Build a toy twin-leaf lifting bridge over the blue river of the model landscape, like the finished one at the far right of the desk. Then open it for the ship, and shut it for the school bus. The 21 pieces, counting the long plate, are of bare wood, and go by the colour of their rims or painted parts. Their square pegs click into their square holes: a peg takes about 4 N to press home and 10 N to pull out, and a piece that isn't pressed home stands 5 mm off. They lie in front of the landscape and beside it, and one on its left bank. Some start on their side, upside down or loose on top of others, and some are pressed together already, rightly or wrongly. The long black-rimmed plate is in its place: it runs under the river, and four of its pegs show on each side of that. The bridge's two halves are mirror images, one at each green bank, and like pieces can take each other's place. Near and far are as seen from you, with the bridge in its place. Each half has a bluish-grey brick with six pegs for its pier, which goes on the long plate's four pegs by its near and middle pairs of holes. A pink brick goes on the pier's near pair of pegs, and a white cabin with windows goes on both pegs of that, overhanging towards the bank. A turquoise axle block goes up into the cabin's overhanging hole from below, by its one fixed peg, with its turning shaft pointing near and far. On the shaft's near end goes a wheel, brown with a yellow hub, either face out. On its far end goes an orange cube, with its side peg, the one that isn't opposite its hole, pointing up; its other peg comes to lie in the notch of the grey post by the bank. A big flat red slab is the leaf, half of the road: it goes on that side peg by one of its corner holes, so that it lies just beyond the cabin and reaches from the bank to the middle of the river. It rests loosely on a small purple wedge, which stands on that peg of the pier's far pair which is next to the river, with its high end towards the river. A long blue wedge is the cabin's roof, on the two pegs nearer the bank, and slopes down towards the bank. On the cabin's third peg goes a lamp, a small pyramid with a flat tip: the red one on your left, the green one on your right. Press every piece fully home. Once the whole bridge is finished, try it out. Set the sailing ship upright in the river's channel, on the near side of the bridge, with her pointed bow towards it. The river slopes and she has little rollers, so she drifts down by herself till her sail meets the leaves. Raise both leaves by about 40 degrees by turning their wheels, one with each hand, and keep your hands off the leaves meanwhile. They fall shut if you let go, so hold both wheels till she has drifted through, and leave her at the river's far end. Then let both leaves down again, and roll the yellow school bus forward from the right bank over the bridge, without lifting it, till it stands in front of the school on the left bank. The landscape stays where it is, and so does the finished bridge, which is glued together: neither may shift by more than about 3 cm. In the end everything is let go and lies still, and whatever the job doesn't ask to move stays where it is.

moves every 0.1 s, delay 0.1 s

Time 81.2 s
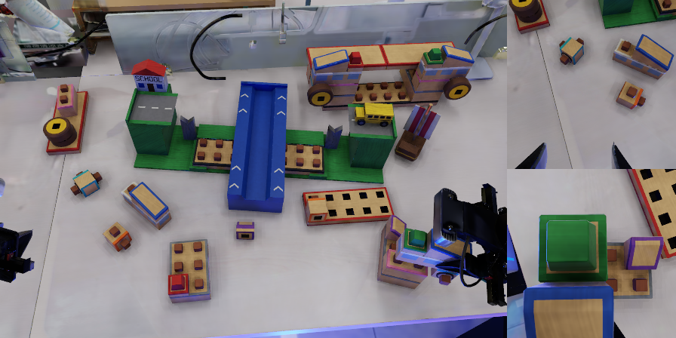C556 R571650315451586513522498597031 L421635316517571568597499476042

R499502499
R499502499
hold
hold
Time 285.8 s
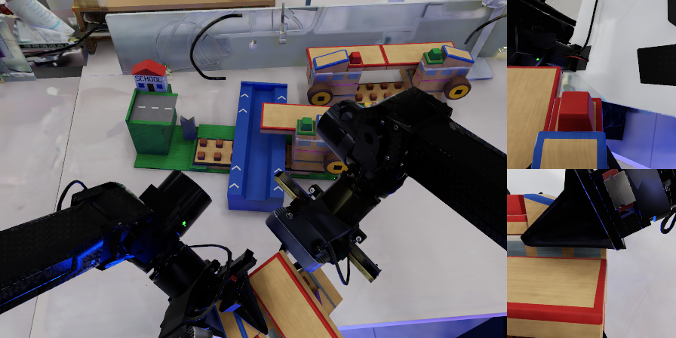C556 R511632302441569459434488574013 L504640283574547452437574476031

L498501499
hold
R500499499
R500499500500501500490
R499500500 L500498500500501499490
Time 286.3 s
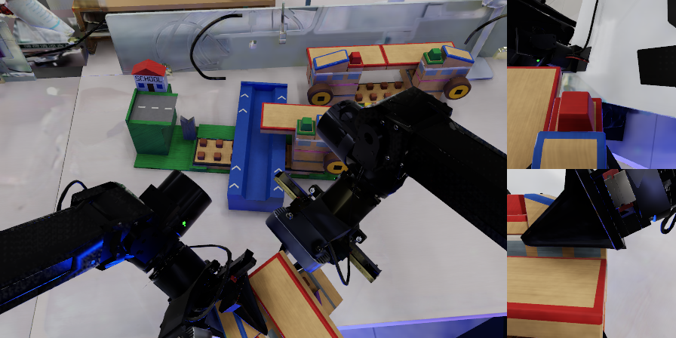C556 R511632302440569459435488575013 L504640283574547452437574476031

R498502499 L502496500501501498490
R497504499 L503494500502502496490
R497504499 L504493501502502495490
R497505499 L506491502503502493490
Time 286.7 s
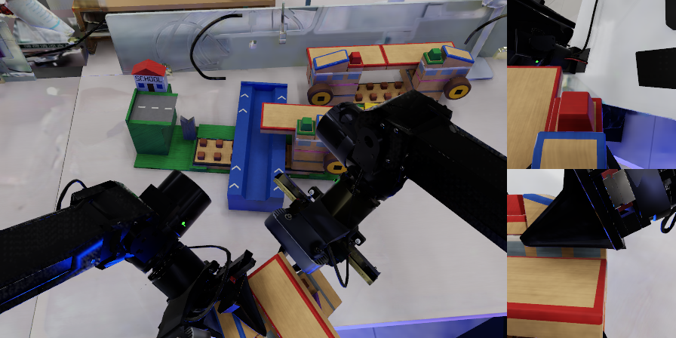C556 R510632302440569459435488575013 L503640282573547451437573476031

R497505499501499499490 L508489503504502492490
R497506499 L509487503505503490490
R497506499 L509485503506503489490
R500500500500500500490 L500500500500500500490
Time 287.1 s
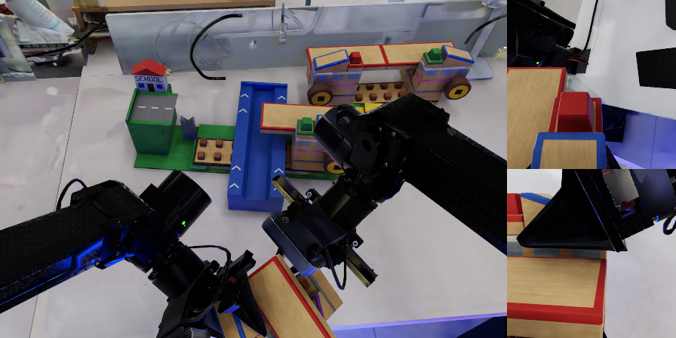C556 R510633301440569459435488575013 L504640282573547451437574477031

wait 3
R500500500500500500519
R500500501500500500519
R499500501500500500514
hold
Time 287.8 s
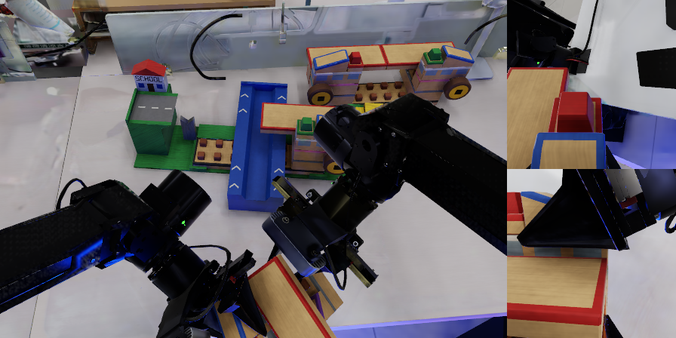C556 R510633301440569459435489575030 L504639282573547451437574477031

hold
hold
R509491505
R518482510500502500500 L501500500501501500490
R528484511499511500500 L496502502500500500490
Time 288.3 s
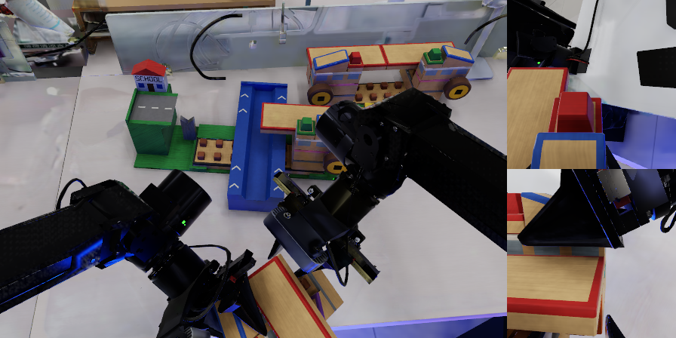C556 R511631303440569460436488576031 L504639283574547451437575477031

R533490510498518500500 L492505504499498501490
R535496509498527501500 L490498516494494502490
R535501509497533502500 L490489527491491503490
R534502510497536502500 L491484537488488503490
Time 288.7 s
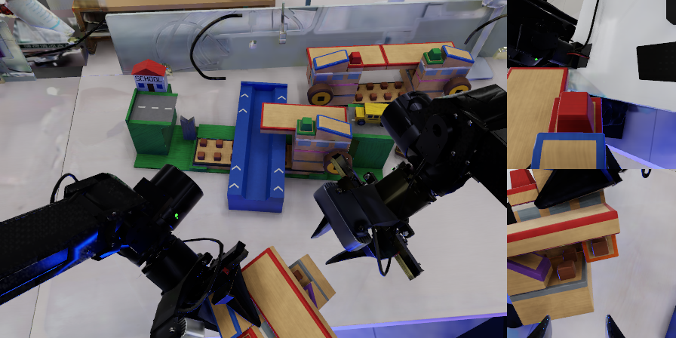C556 R525628307432569477459490591031 L501638287575547454438573473031

R533502511498537503500 L490484540485487504490
R534503511498537503500 L490487541483486505490
R535503512497537502500 L490489542483486505490
R536504512497537502500 L490491542483486504490
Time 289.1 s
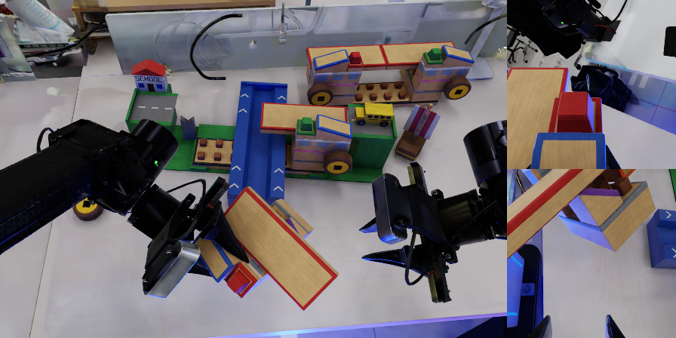C556 R540630311427568509506493600031 L497632304582543461443566452031

R538504512497538501500 L490491542482485504490
R538504512498538501500 L490493542482485504490
R539505513498538501500 L490495543482485504490
R540505512498538501500 L490498543482485504490
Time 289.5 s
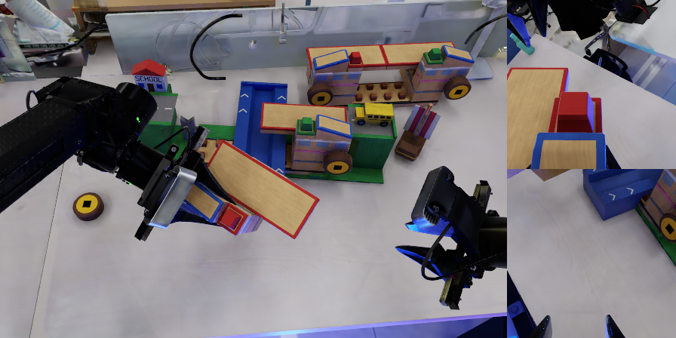C556 R554632314439568540552496585031 L493629322587540470452553430031

R541504512498538501500 L490499543482485504490
R539503512498536501500 L489500543482485504490
R538504511499535501500 L490502543482486504490
R531503509499528500500 L490505543482486504490
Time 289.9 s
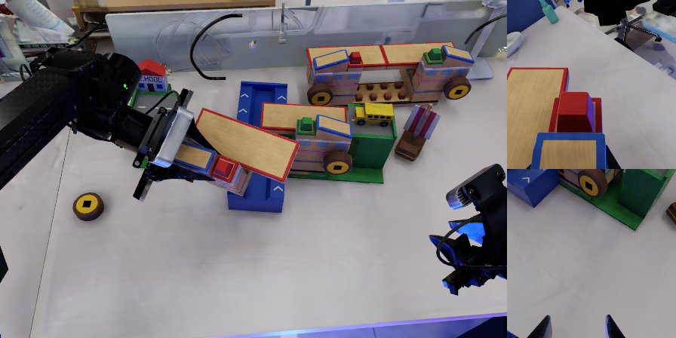C556 R570634318467570563588500547031 L488629343590539481467535412031

R526501508500523500500 L490507543482485503490
R515500506501513500500 L490509543482485503490
R507499504502506500500 L490511544483485504490
R503498503 L491516540485487504490
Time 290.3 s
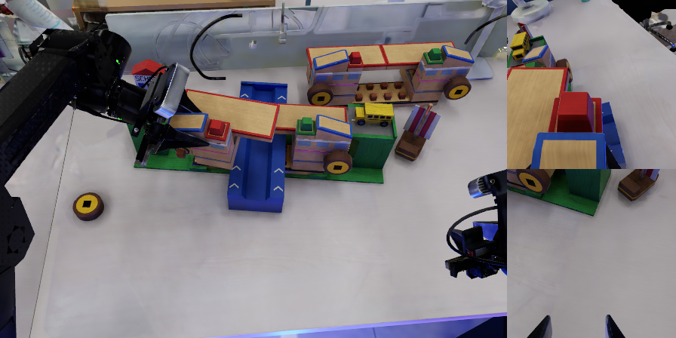C556 R575635319478571567595501530031 L484632360592539491484516403031

R503498503 L491521537487489504490
R503498503 L493523528491493503490
R502498503 L495524520494496503490
R501499502 L497515509496498503490
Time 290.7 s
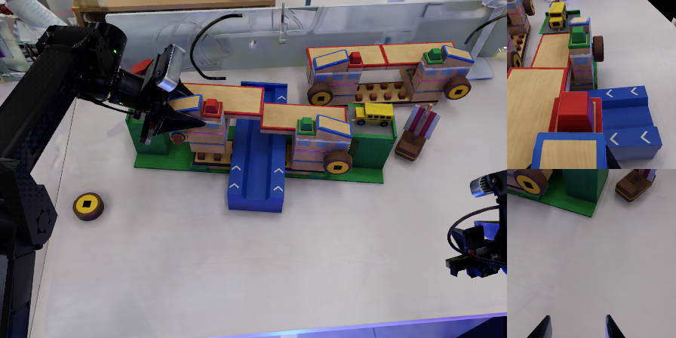C556 R576635320479571568596501529031 L481639372592539496493506400031

L498507502497499503490
L498502499498499502490
L498503500
L498503500
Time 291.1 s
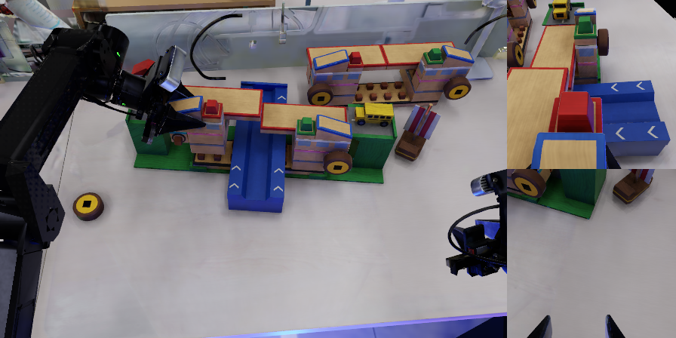C556 R576635320479570568596500529031 L481641373592539496493504400031

hold
hold
hold
hold
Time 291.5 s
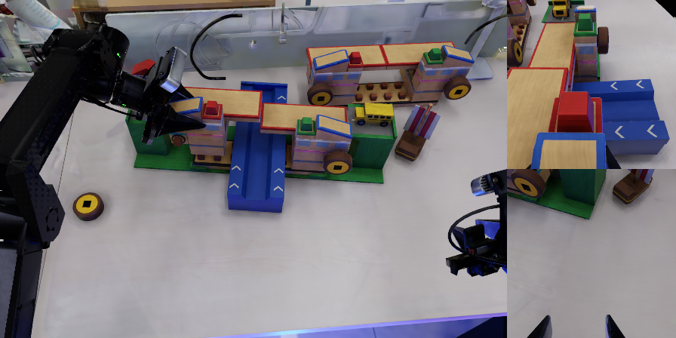C556 R576635320479570568596500529031 L481642373591540496494503400031

hold
hold
hold
L501503500
L502508501499500501490
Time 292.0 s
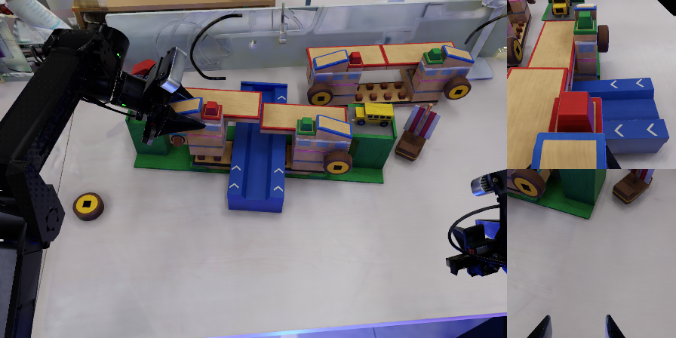C556 R576635320479570568596500529031 L481642373591541496494502400031

L501509501
L501509501
L501509501
L501505501
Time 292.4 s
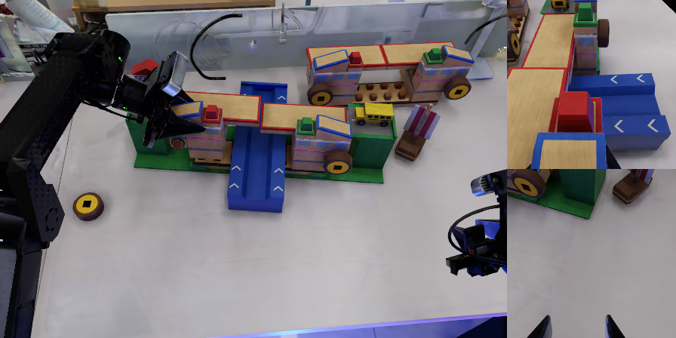C556 R576635320479570568596500529031 L481645373591542496494502400031

L500506500
L499508500
L499505500
L499502501
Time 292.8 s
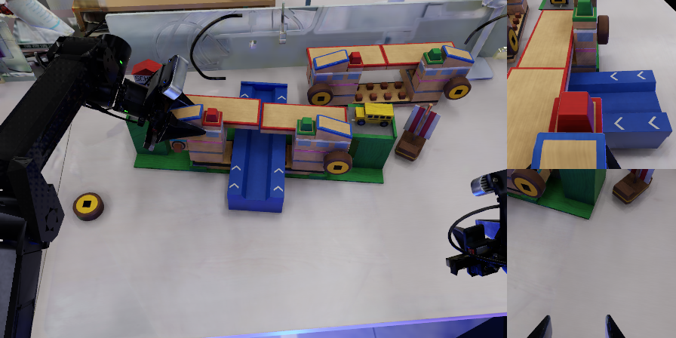C556 R576635320479570568596500529031 L481646373591541495494501400031

L500502501
hold
L500502500
L500502500
L500502500
L500502500
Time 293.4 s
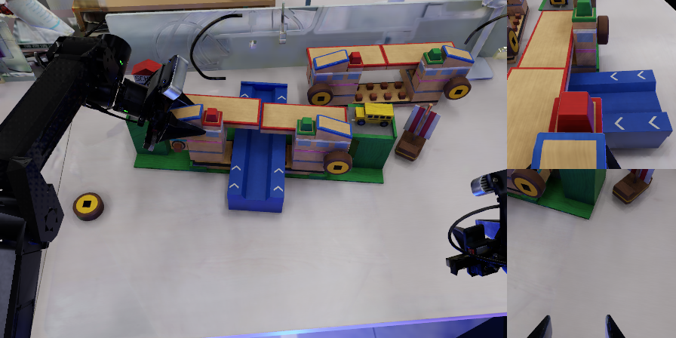C556 R576635320479570568596500529031 L481646373591541495494502400031

L500502500
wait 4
L500497500
L500493499501501500490
L502493500
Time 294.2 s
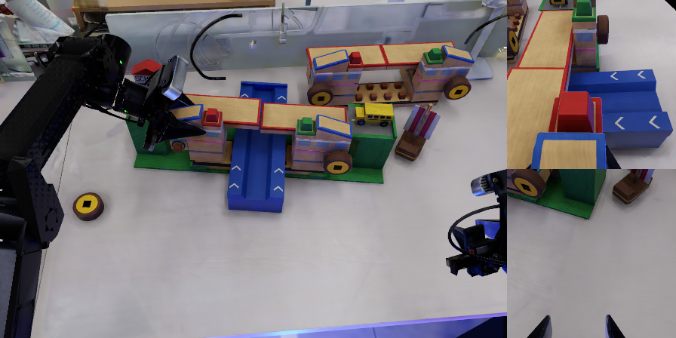C556 R576635320479570568596500529031 L481646373591541495493503400031

L504495500500500500490
L503499500
L502501500
L501499500
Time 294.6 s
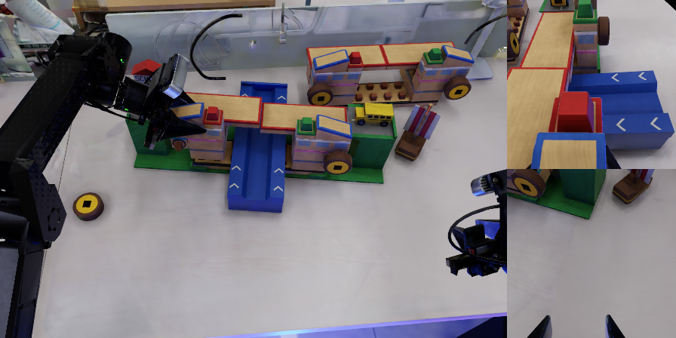C556 R576635320479570568596500529031 L481646374591541495494503400031

L500499500
L499501500
L498502500
L498502500
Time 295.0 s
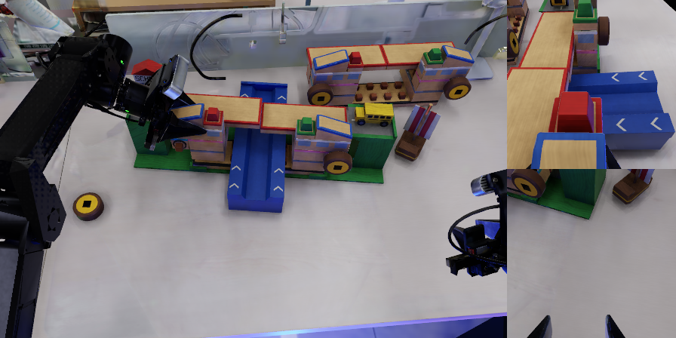C556 R576635320479570568596500529031 L481647373591541495494502400031

hold
L500498500
L500498500
L499498500
L499498500
L500498500
L500498500
hold
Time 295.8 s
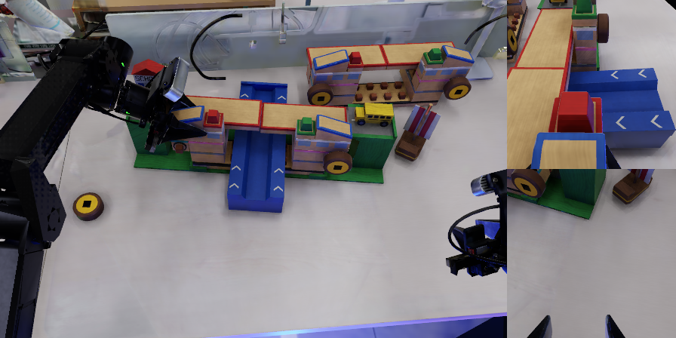C556 R576635320479570568596500529031 L481647373591541495493502400031

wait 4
L500500500
hold
L500504500499500501490
L499508500498499502490
L498511500498499503490
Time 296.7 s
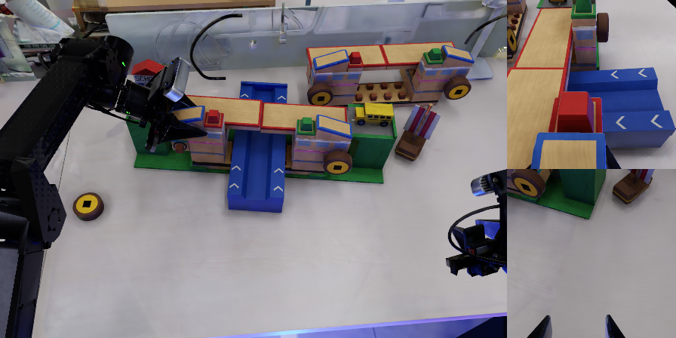C556 R576635320479570568596500529031 L481647373591542495493502400031

L497513500497499504490
L496516500497499505490
L496519500496499506490
L495522500496499506490
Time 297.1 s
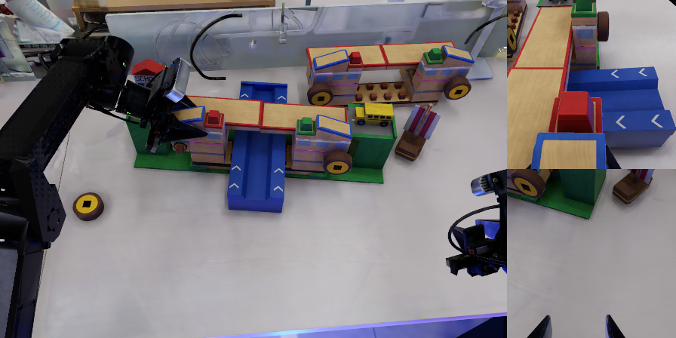C556 R576635320479570568596500529031 L481648373590542495493502400031

L494525500495498507490
L493528500495498508490
L493531499495498510490
L492534499495498511490
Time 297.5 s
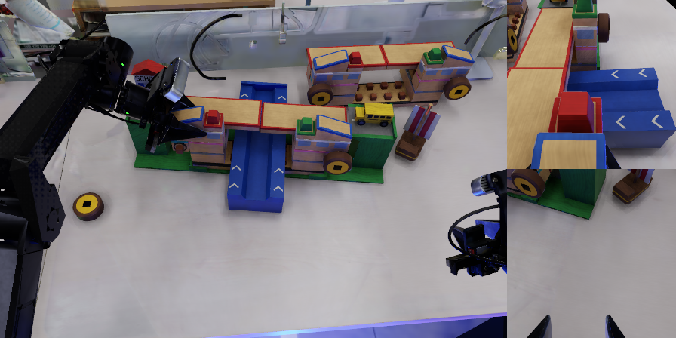C556 R576635320479570568596500529031 L481648373591541495494502400031

L491536499494498512490
L490539499493498513490
L489542499493498514490
L489545498492498515490
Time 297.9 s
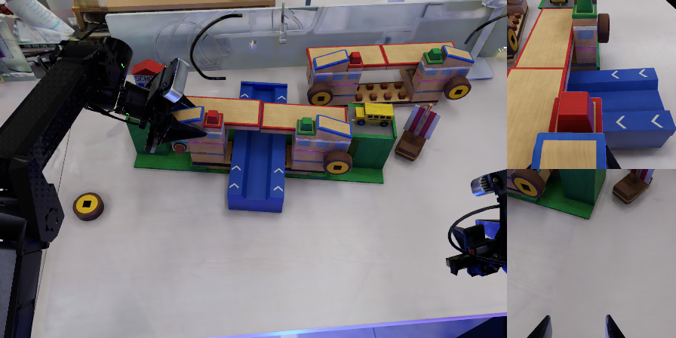C556 R576635320479570568596500529031 L481648373591541495494502400031

L488548497492498516490
L487551497492498517490
L486554497491497518490
L485557497491497520490
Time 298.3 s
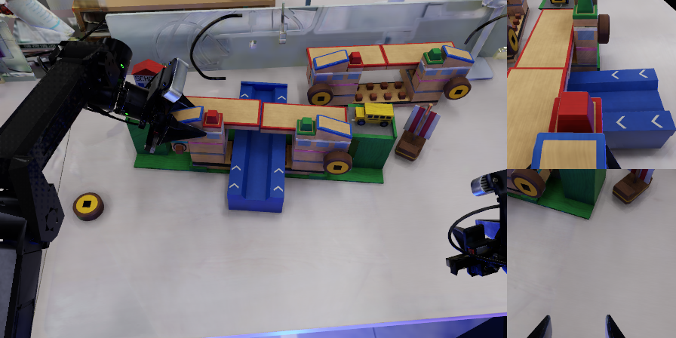C556 R576635320479570568596500529031 L481648373592540495494502400031

L484560497490497522490
L483563497490497523490
L481566496490497524490
L480568495489497525490
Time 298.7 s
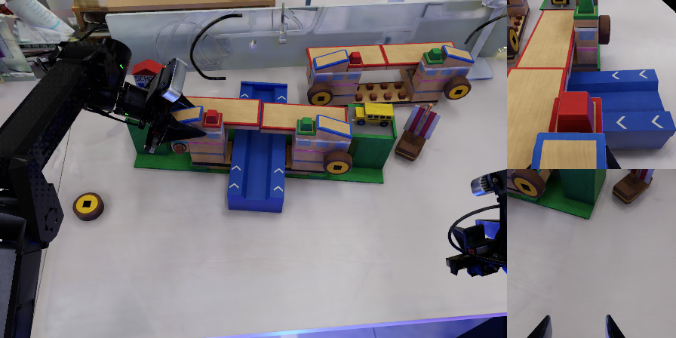C556 R576635320479570568596500529031 L481648374592539495494501400031

L480571495489497526490
L480571495489497526490
L480570495489497526490
L480570495489497526490
L480570495489497526490
L480570495489497526490
L480570495489497526490
L480570495489497526490
L480570495489497526490
L480570495489497526490
L480570495489497526490
L480570495489497526490
L480570495489497526490
L480570495489497526490
L500500500500500500490
hold
L499510499498500502490
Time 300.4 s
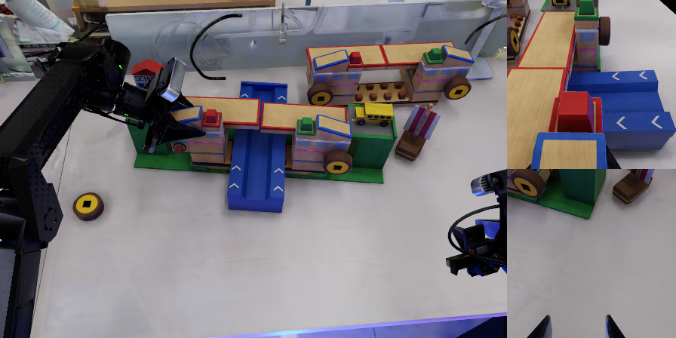C556 R576635320479570568596500529031 L481648374592538495495501400031

L499511499498500502490
L499511499497500503490
L501509500498500504490
L503507500499500504490
L501510500498500504490
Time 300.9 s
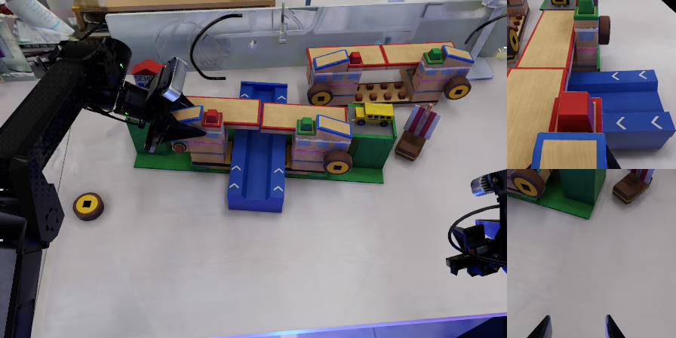C556 R576635320479570568596500529031 L481648374591540495494501400031

L500514500497500504490
L498517500497500505490
L497520499497499505490
L496523499496499506490
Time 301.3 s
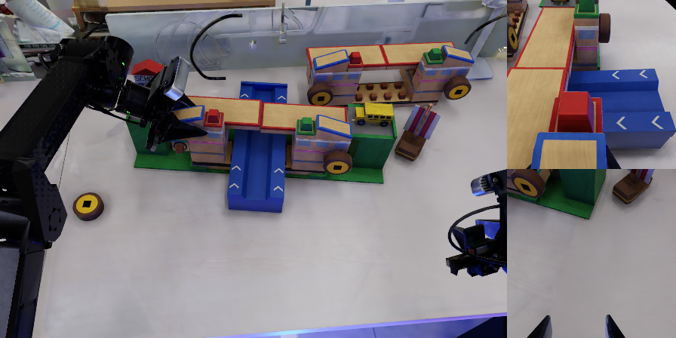C556 R576635320479570568596500529031 L481648374591541495494501400031

L496527499496499508490
L495530499495499509490
L494533499495499510490
L494535499494499511490
L493538498494498512490
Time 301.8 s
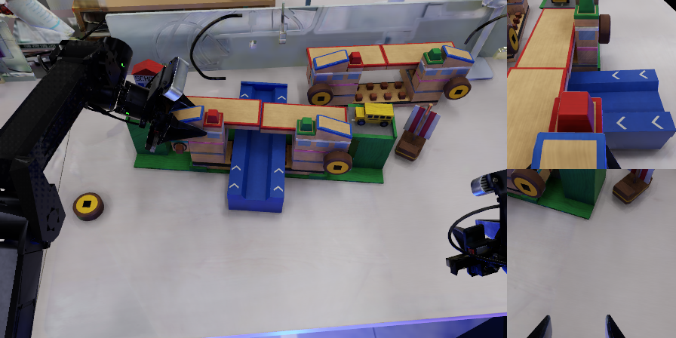C556 R576635320479570568596500529031 L481648374591540495494500400031

L492541498493498513490
L491544498493498515490
L490547497492498516490
L489551497492498517490
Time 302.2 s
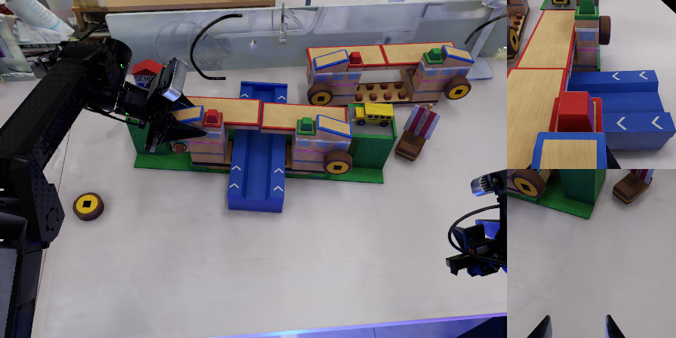C556 R576635320479570568596500529031 L481648374592539495495500400031

L489553497492498518490
L488556496491498520490
L487560496491498521490
L486563495490498522490
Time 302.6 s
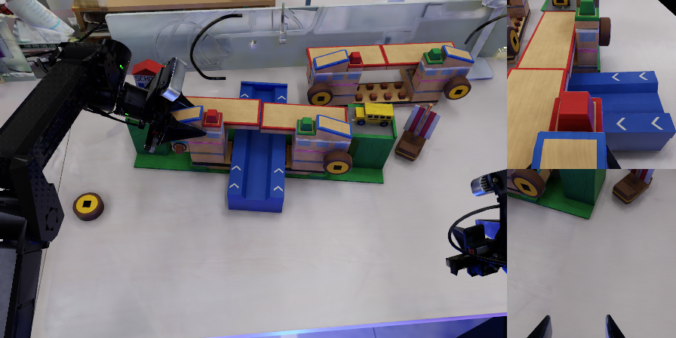C556 R576635320479570568596500529031 L481648374592538495495500400031

L485565495490498523490
L484568494490498525490
L483571494489498526490
L483570494490498526490
L482573493489498527490
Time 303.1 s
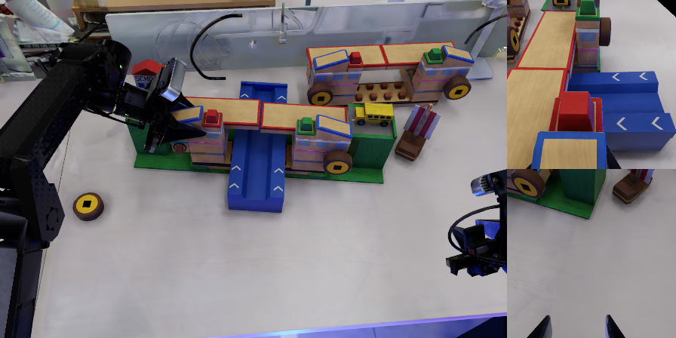C556 R576635320479570568596500529031 L481648374592538495495500400031

L482572494489498527490
L482571494490498527490
L482571493490498527490
L482570493490498527490
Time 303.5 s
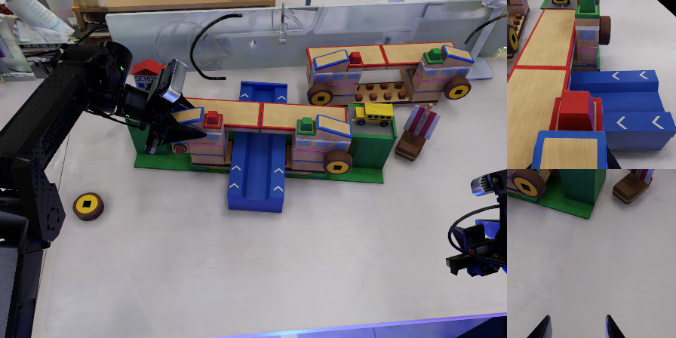C556 R576635320479570568596500529031 L481649374592538495494499400031

L479571494489497528490
L479571494489497528490
L479571494490497528490
L479571494490497528490
L479571494489498528490
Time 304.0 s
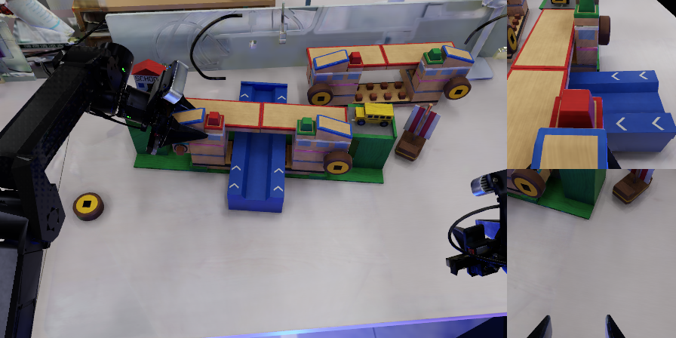C556 R576635320479570568596500529031 L481649373593537495495499400031

L479571494489498528490
L479571494490498528490
L479571494490498528490
L479571494490498528490
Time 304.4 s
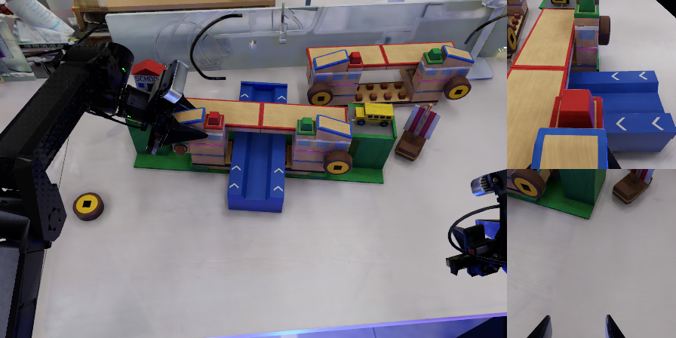C556 R576635320479570568596500529031 L481649374593538494494499400031

L479571494490498528490
L479571494490497528490
L479571494490497528490
L479571494490497528490
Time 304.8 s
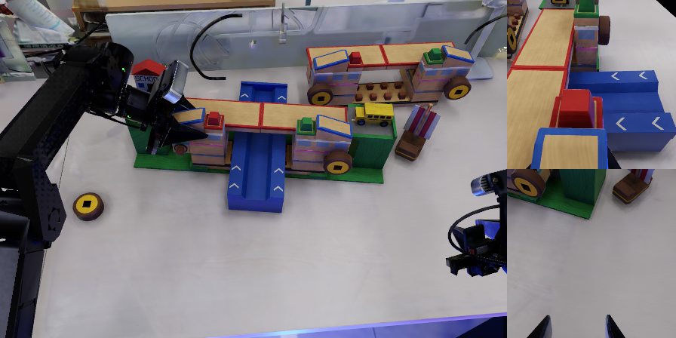C556 R576635320479570568596500529031 L481649374593538494494499400031

L479571494490498528490
L500500500500500500490
hold
L499509499497500502490
